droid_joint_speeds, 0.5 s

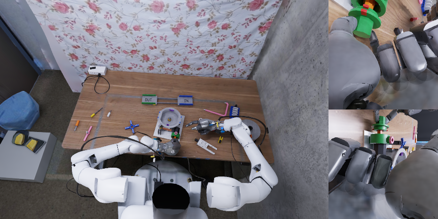R joints -41 -62 -27 -95 42 -19 57, 431 -149 145, -58 81 -14, -53 -24 81, 94, tips -72 -112 227, -73 -228 226, -21 -142 134, -1 -145 130, 17 -145 120. L joints 27 53 67 -128 119 -31 6, 374 -45 40, 85 -16 -51, -18 -98 1, 25, tips -75 151 215, -77 188 216, -35 150 115, -15 151 116, 7 157 113. Camera -93 26 1264, 51 0 -86, 5 -100 2

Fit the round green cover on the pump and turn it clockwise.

[0.00, 0.00, 0.00, 0.00, 0.00, 0.00, 0.00, 0.00, 0.000, 0.000, 0.000, 0.000, 0.000, 0.000, 0.000, 0.000, 0.000, 0.000, 0.000, 0.000, 0.000, 0.000, 0.000, -0.02, -0.03, 0.00, 0.04, 0.00, -0.01, 0.02, 1.00, 0.000, 0.000, 0.000, 0.000, 0.000, 0.000, 0.000, 0.000, 0.000, 0.000, 0.000, 0.000, 0.000, 0.000, 0.000]
